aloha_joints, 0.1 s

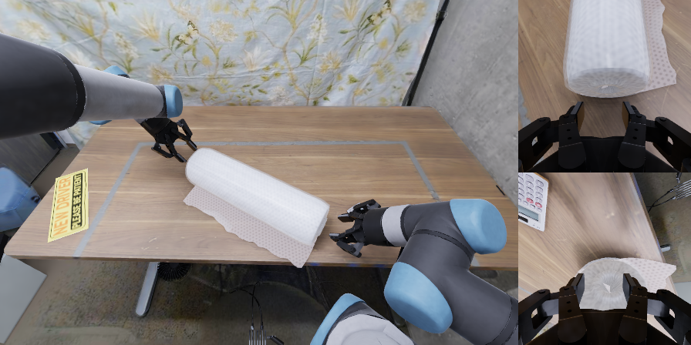R joints -220 -113 160 -143 -54 80, 349 -181 90, 44 40 -81, -83 52 -20, 45. L joints -179 -56 90 -112 -124 130, 619 258 92, -16 -57 -81, -83 52 -20, 45. Camera 44 6 627, 67 2 -74, 2 -100 -2
[-3.121, -0.976, 1.566, -1.954, -2.169, 2.272, 0.53, -3.848, -1.964, 2.793, -2.497, -0.945, 1.390, 0.53]

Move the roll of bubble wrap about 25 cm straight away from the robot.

[-3.159, -0.965, 1.637, -2.052, -2.174, 2.240, 0.53, -3.745, -1.728, 2.831, -2.849, -0.960, 1.527, 0.53]
